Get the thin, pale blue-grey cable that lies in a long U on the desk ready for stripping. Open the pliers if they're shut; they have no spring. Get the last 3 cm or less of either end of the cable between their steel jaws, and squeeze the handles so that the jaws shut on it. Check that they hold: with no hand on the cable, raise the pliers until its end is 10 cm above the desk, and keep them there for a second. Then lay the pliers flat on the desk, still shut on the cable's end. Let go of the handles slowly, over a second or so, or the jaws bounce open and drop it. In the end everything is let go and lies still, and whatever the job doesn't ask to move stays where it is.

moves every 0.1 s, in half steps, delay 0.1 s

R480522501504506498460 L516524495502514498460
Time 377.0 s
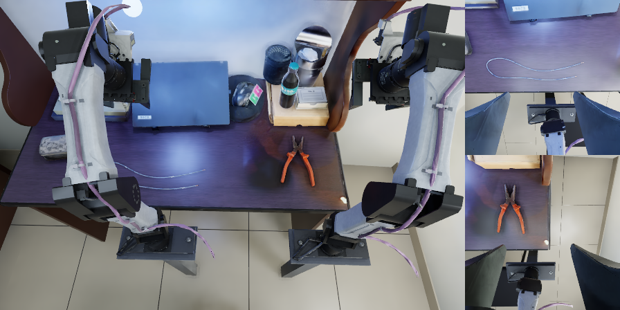C562 R580637359503588548600497499087 L434637361502590544600499496087

R460544501508512499460 L533548488504530496460
R462536497506512498466 L535538485506530494460
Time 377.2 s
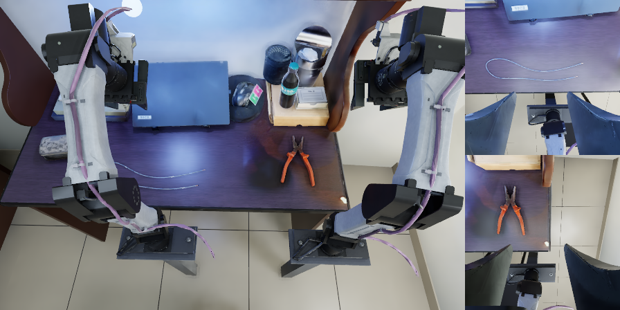C562 R578640360503587549600497499059 L435641361503590543600499494059

R462534493508520499487 L544532481513536493478
R460540499514524497493 L549534484517542493486
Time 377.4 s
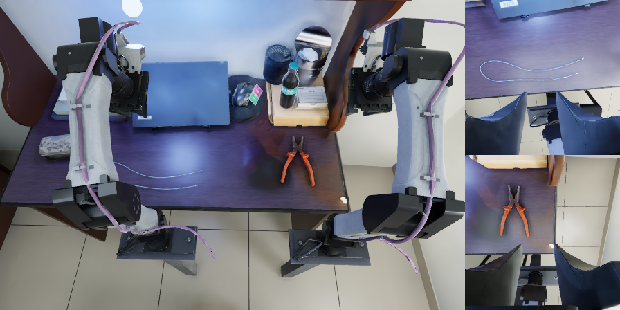C562 R574644360504587549600497498039 L437646360507590542599498487034

R466534495510520499500 L543528483511538493500
R470536494510524499500 L545534485511540493500
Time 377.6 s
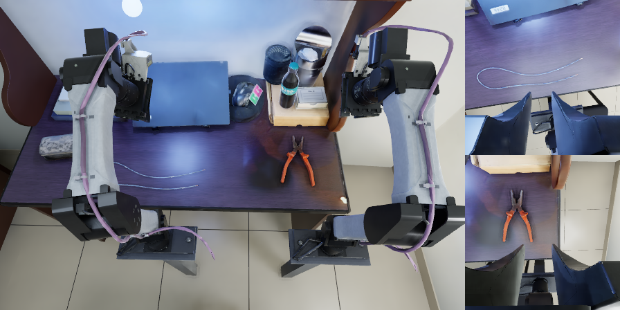C562 R570648360506586551600496495036 L440650358512589543598497478027

R466542501514526497500 L549542490515544491500
R472536496510522497500 L543532485513538493500
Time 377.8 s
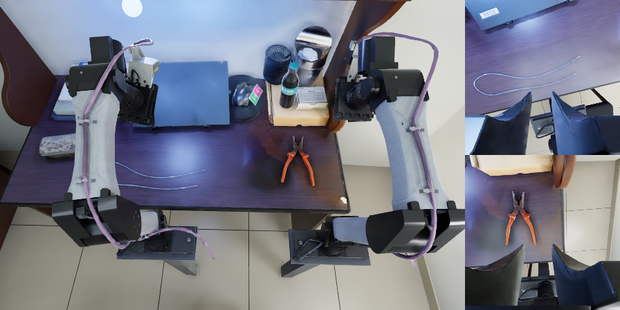C562 R567651360508584553600496491036 L443654358517588543595496470027

R474540496510524497500 L543534485513540493500
R472544502514528497500 L547542489515544491500
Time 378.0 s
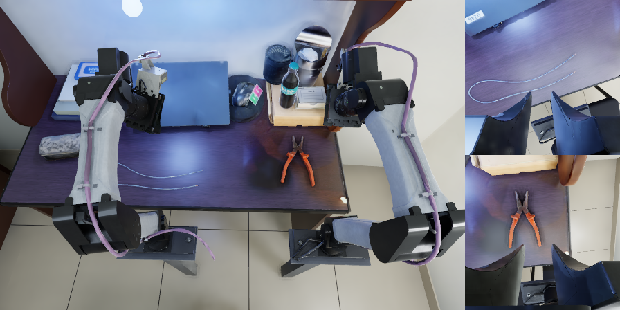C562 R564656360510583554599495488036 L445658356522588542592495461027

R476534500512522497500 L541534487513538491500
R478540500512526497500 L541536487513542491500
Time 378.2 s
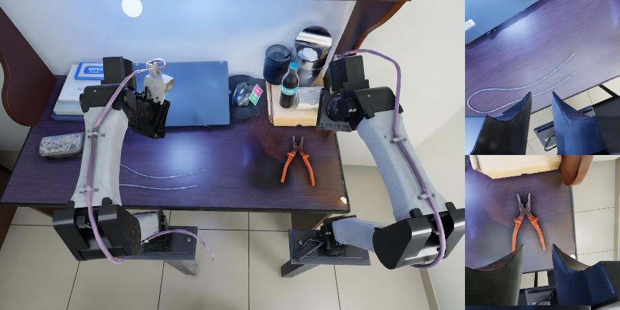C562 R561660360513582555599495485036 L448663355528587541588494453027

R474544504516526497500 L545542489517546491500
R480536501514522497500 L539532489513538491500
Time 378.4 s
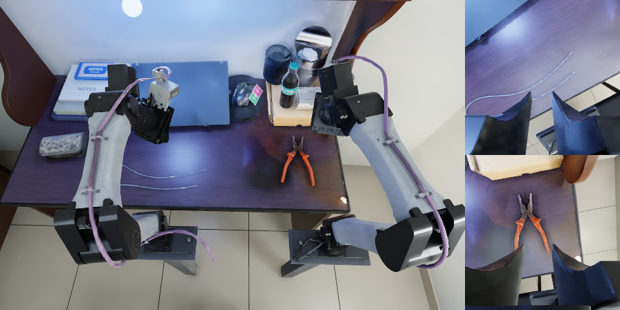C562 R558664360516581557598494481036 L450668354532586540584494446027

R482540501514526497500 L541538489513540491500
R477546506518526497500 L543544493517546489500
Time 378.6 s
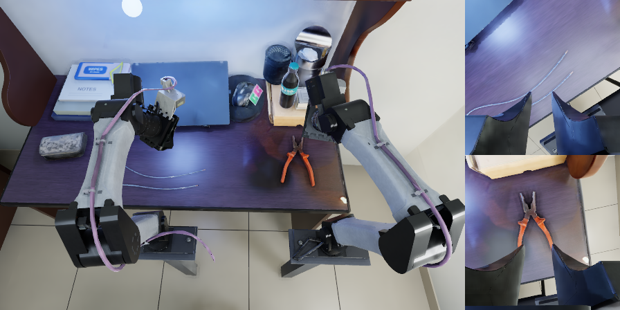C562 R555669360519580557597494477036 L453672353537585538578493438027

R482536503514522497500 L537534489513538491500
R484544501514524497500 L537538489513542491500
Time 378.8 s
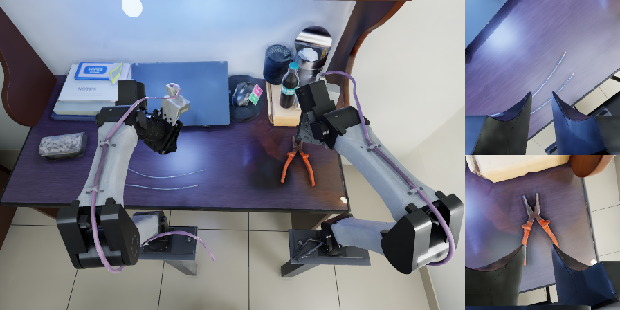C562 R553673360521578559596494474036 L455677352542584536572493431027

R479554508516526497500 L540544495517546489500
R486550503510522497500 L535536493513538489500
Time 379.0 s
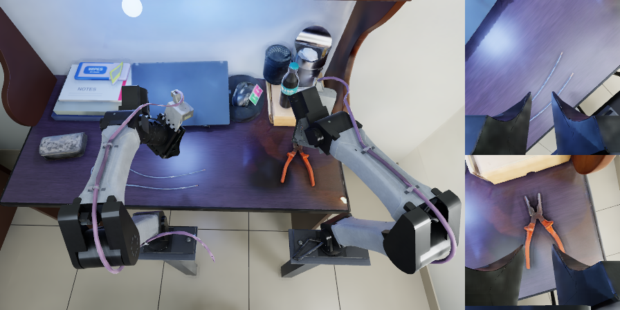C562 R551676360523575561595495470036 L457681351546582534566494425027

R492550503510524495500 L533540492511540489500
R489542507514522497500 L530540498513538489500
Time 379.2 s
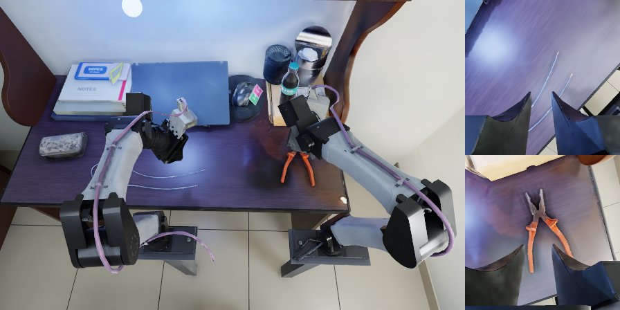C562 R549682360526575561594495466036 L458686350550581531559494419027

R488548505514522497500 L531544494511538489500
R498532502510518497500 L524526496509528491500
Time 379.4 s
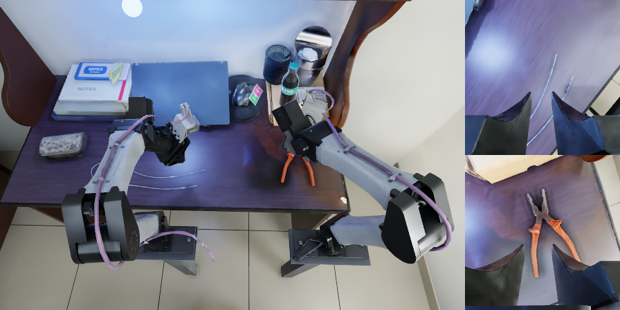C562 R547686360529573562593495463036 L460690350554580528552495415027

R500524504510516497500 L522518500509526491500
R499520508512514497500 L522516502509524491500
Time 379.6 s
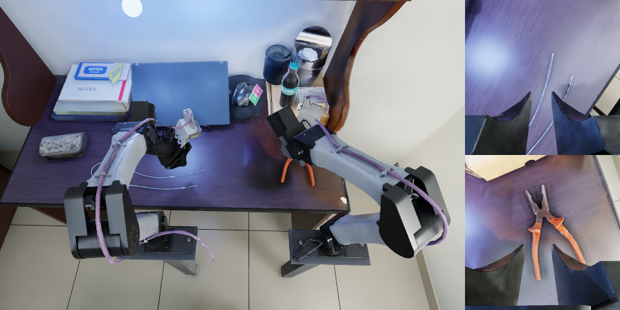C562 R547689360531572562591495459036 L461693349556579525546495412027

R498526506510512497500 L520520499507522490500
R500524502508512497500 L518516499507520490500
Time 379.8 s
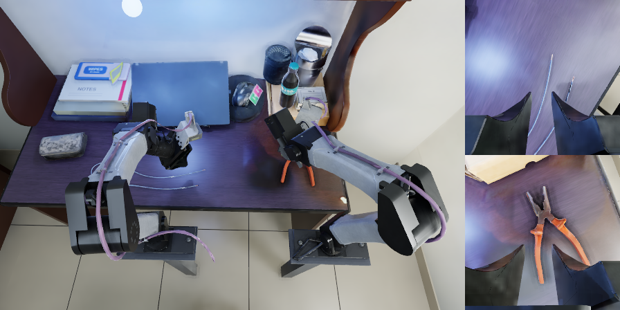C562 R546691360533571562590496457036 L461695349558579523542496409027

R500518502508510497500 L518512501509518491500
R500514504508510497500 L516510501509516493500
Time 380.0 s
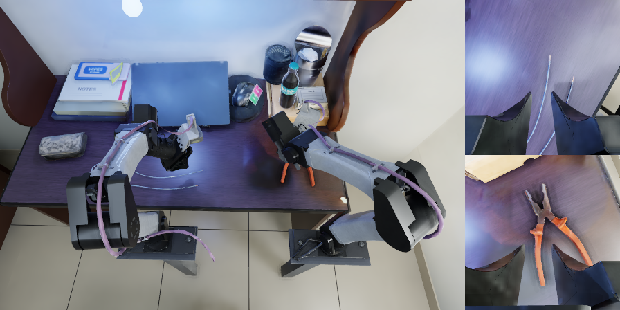C562 R546693360534571562590496456036 L462697349559578521538496408027

R500516504506508496500 L516510501507516492500
R500516504506508496500 L516510501505516492500
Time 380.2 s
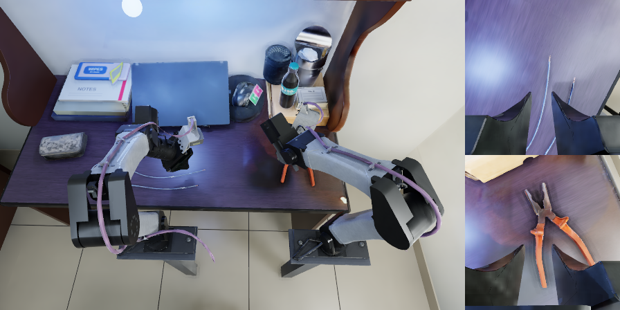C562 R545694360535570562589496455036 L462698349560578520536497407027

R500512504506508496500 L516508501505514490500
R502506504506506496500 L514502501505510492500
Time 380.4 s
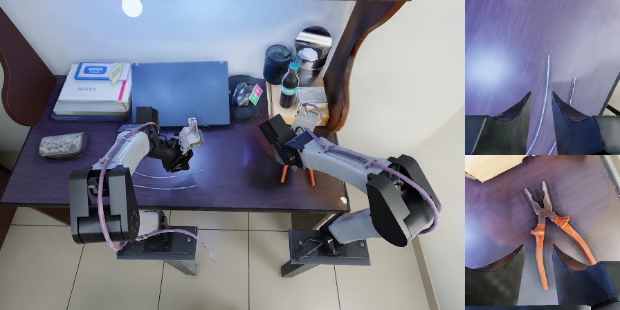C562 R545695360536570562588496454036 L463700348560578518533497406027

R502502504508506499500 L514496501505506492500
R502500504506504498500 L512494503505504492500
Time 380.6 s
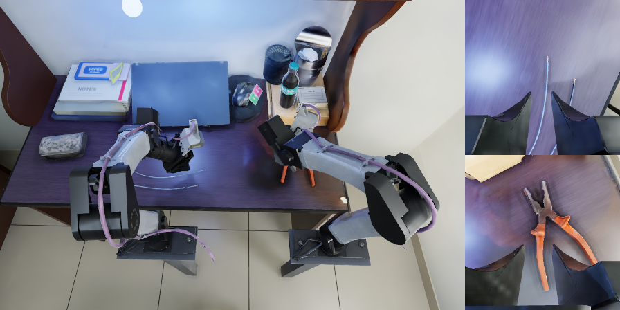C562 R545696360536569562588496453036 L463700348561577518531497405027

R502498502506504496500 L512494503505504492500
R502498504506504496500 L512492503505504492500
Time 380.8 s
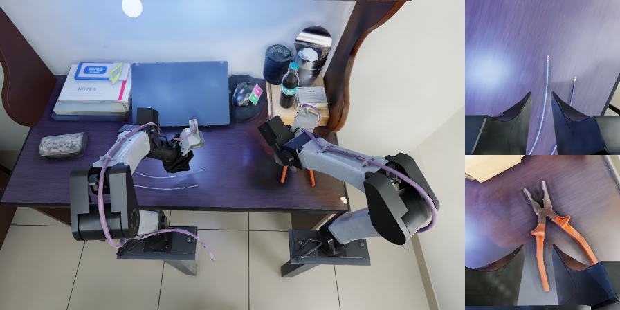C562 R545696360537569562588496452036 L463700348561577518531497405027

L510494501502504494500
L508496501
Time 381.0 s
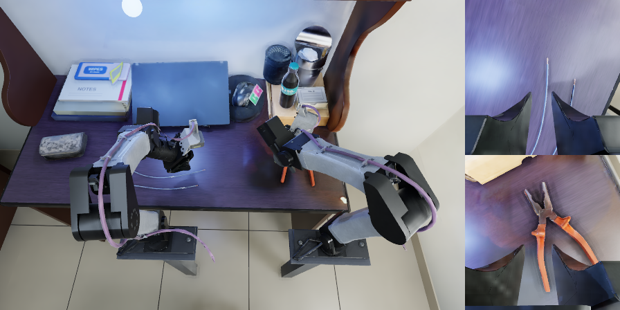C562 R545696361538568563588496452036 L464700348563576518530497405027

L504496500
hold
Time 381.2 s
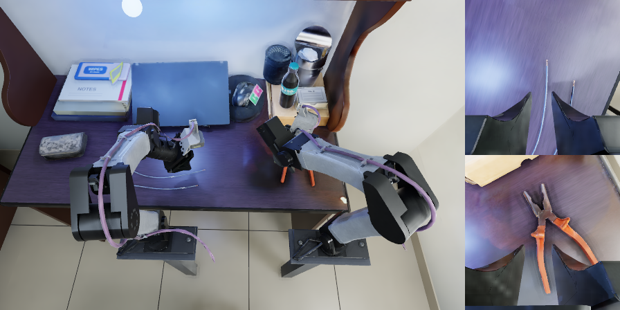C562 R545696361539567563587496451036 L464700348564575518530497405027

hold
hold
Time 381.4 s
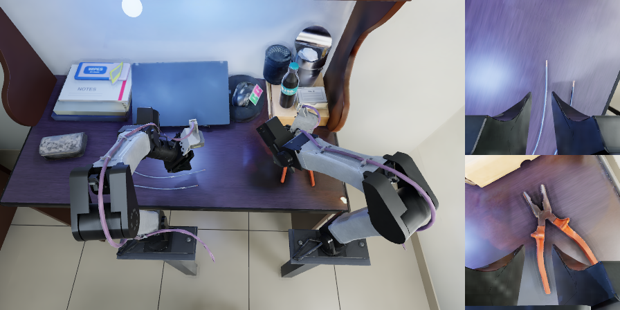C562 R546696361539567563587496451036 L464700348564575518529497404027

R502516500 L508512497
R504530502498500502500 L519524491502502500500
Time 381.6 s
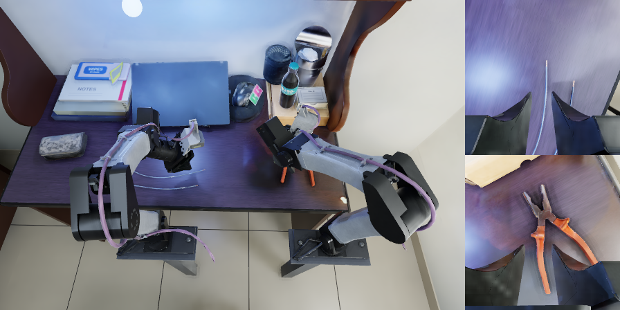C562 R545696361539567564587497451036 L465700349564575518529498404027

R506526498 L515524487
R506528498 L505526486
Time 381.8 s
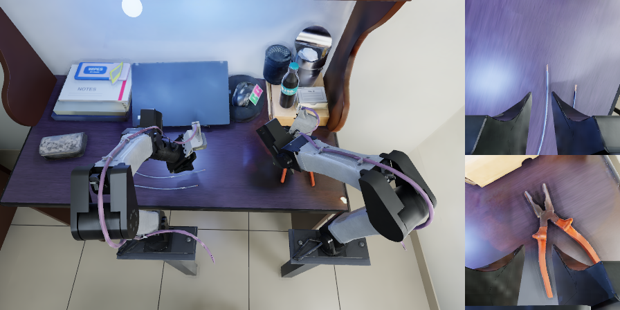C562 R545698361538567564587497451036 L466702348565574518527500404027

R502528500 L498524496
R504532498 L498526496
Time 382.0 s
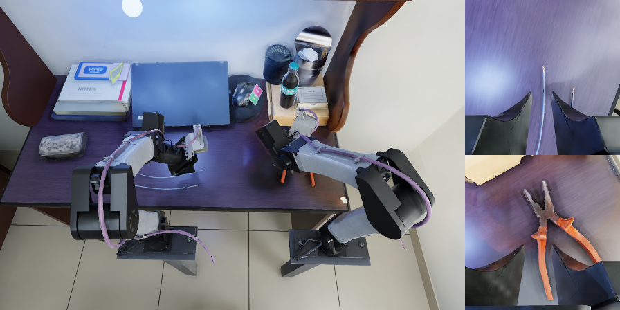C562 R545700361538566564587498451036 L467703348565574518527500404027

R504522496 L498522494494496502500
R504518498 L498520494494496502500
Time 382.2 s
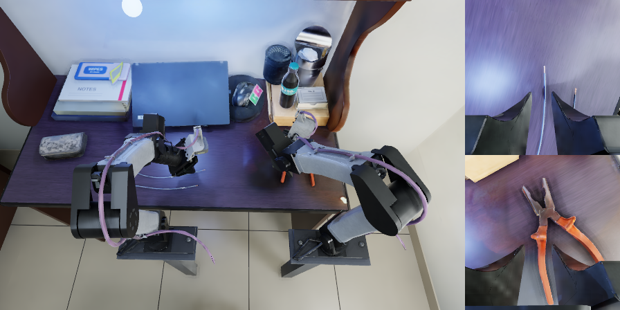C562 R545702361538567564587497451036 L467705348565574519527501404027

R502516500 L496520496494496502500
R502520498 L496522496494496502500
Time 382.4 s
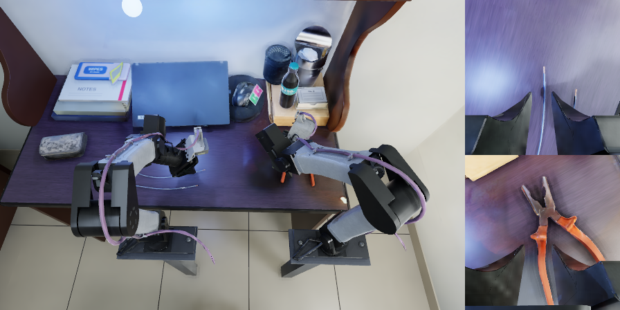C562 R545704361538566564587497451036 L467706348565574518527500404027

R504520498 L496524494494496502500
R504520498 L496522496496496502500
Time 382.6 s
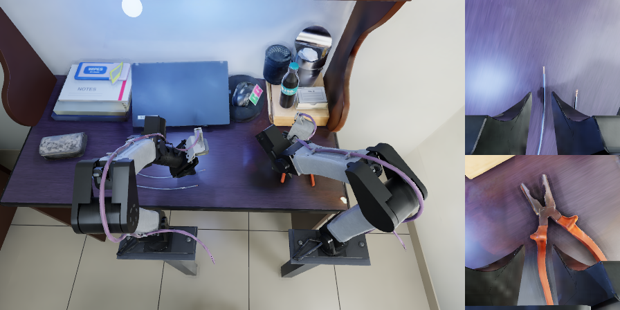C562 R545705361538567564587497451036 L467707348565574518527500404027

R502518498 L496520494494496502500
R502512498 L496514494494496502500
